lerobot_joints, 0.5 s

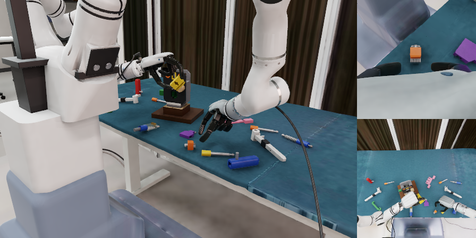R joints 34 -77 -1 -71 -122 51 39, 291 -194 42, -46 54 -70, 76 65 0, 43, tips -12 93 126, -26 127 149, -24 69 86, -40 74 73, -55 78 62. L joints -56 -105 3 -66 98 83 3, 330 -56 178, 5 -76 -64, 36 -59 73, 39, tips -12 92 124, 3 128 151, 10 72 83, 28 75 80, 45 79 71. Camera -314 -648 377, 70 63 -35, 67 -74 0
{"right_j1.pos": 34.5, "right_j2.pos": -76.7, "right_j3.pos": -0.7, "right_j4.pos": -71.3, "right_j5.pos": -122.1, "right_j6.pos": 50.9, "right_j7.pos": 39.1, "right_grip.pos": 40, "right_thumb_x.pos": -12.0, "right_thumb_y.pos": 93.3, "right_thumb_z.pos": 126.0, "right_index_x.pos": -25.8, "right_index_y.pos": 126.7, "right_index_z.pos": 149.5, "right_middle_x.pos": -23.9, "right_middle_y.pos": 68.8, "right_middle_z.pos": 86.0, "right_ring_x.pos": -39.5, "right_ring_y.pos": 74.4, "right_ring_z.pos": 73.4, "right_little_x.pos": -55.3, "right_little_y.pos": 77.5, "right_little_z.pos": 62.0, "left_j1.pos": -55.5, "left_j2.pos": -104.6, "left_j3.pos": 2.9, "left_j4.pos": -66.1, "left_j5.pos": 98.3, "left_j6.pos": 82.9, "left_j7.pos": 3.1, "left_grip.pos": 36, "left_thumb_x.pos": -12.0, "left_thumb_y.pos": 92.3, "left_thumb_z.pos": 123.9, "left_index_x.pos": 2.9, "left_index_y.pos": 127.6, "left_index_z.pos": 151.3, "left_middle_x.pos": 10.2, "left_middle_y.pos": 72.4, "left_middle_z.pos": 83.2, "left_ring_x.pos": 28.4, "left_ring_y.pos": 75.2, "left_ring_z.pos": 79.9, "left_little_x.pos": 45.0, "left_little_y.pos": 79.5, "left_little_z.pos": 70.7}

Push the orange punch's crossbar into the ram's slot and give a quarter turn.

{"right_j1.pos": 32.5, "right_j2.pos": -80.7, "right_j3.pos": 0.3, "right_j4.pos": -71.5, "right_j5.pos": -121.0, "right_j6.pos": 48.7, "right_j7.pos": 34.3, "right_grip.pos": 37, "right_thumb_x.pos": -12.1, "right_thumb_y.pos": 93.2, "right_thumb_z.pos": 126.2, "right_index_x.pos": -25.8, "right_index_y.pos": 126.8, "right_index_z.pos": 149.5, "right_middle_x.pos": -23.9, "right_middle_y.pos": 68.8, "right_middle_z.pos": 86.0, "right_ring_x.pos": -39.5, "right_ring_y.pos": 74.4, "right_ring_z.pos": 73.4, "right_little_x.pos": -55.3, "right_little_y.pos": 77.5, "right_little_z.pos": 62.0, "left_j1.pos": -55.5, "left_j2.pos": -104.6, "left_j3.pos": 2.9, "left_j4.pos": -66.1, "left_j5.pos": 98.3, "left_j6.pos": 82.9, "left_j7.pos": 3.1, "left_grip.pos": 0, "left_thumb_x.pos": -11.9, "left_thumb_y.pos": 91.8, "left_thumb_z.pos": 124.6, "left_index_x.pos": 2.9, "left_index_y.pos": 127.4, "left_index_z.pos": 151.3, "left_middle_x.pos": 10.2, "left_middle_y.pos": 72.4, "left_middle_z.pos": 83.2, "left_ring_x.pos": 28.4, "left_ring_y.pos": 75.2, "left_ring_z.pos": 79.9, "left_little_x.pos": 45.0, "left_little_y.pos": 79.5, "left_little_z.pos": 70.7}
